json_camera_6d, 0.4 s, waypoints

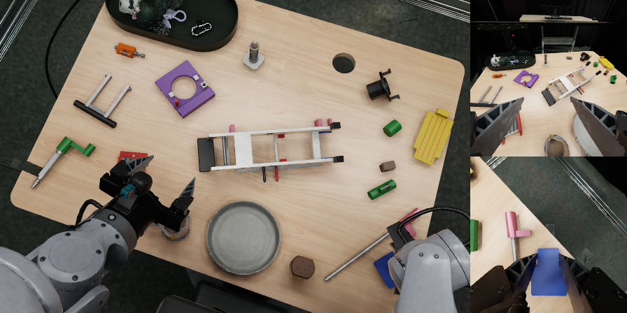R 321 193 900, 22 17 96, 45 86 -26, 34. L -107 28 799, 39 -51 77, 88 45 -15, 78. Camera 937, 0 -29 -96
{"right": {"position": [0.321, 0.193, 0.900], "rotation": [0.867, -0.487, -0.107, 0.449, 0.856, -0.256], "gripper": 0.034}, "left": {"position": [-0.107, 0.028, 0.799], "rotation": [0.265, -0.734, -0.625, 0.883, 0.446, -0.149], "gripper": 0.078}}

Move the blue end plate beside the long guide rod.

{"right": {"position": [0.320, 0.192, 0.906], "rotation": [0.866, -0.489, -0.108, 0.451, 0.855, -0.254], "gripper": 0.000}, "left": {"position": [-0.107, 0.028, 0.799], "rotation": [0.265, -0.734, -0.625, 0.883, 0.446, -0.149], "gripper": 0.078}}
